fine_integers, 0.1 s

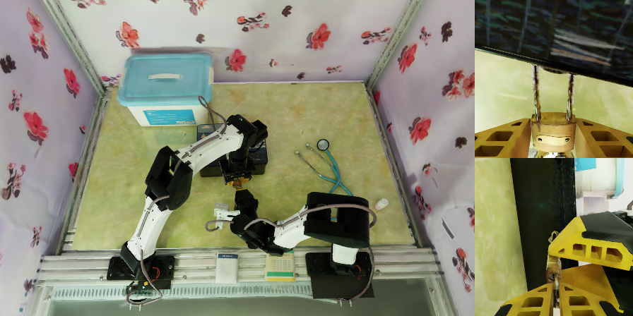R 221 -3 80, 94 24 -25, 26 -3 96, 2. L 256 7 75, -21 5 -98, 23 -97 -10, 29. Camera -152 11 960, 49 -1 -87, -2 -100 0
22120,-294,7964,13252,15545,12973,160,25611,729,7460,-30264,-3775,3153,2921

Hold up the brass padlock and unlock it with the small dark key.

22795,-471,7538,12906,15451,12916,0,24776,353,7762,-30343,-3731,3458,0
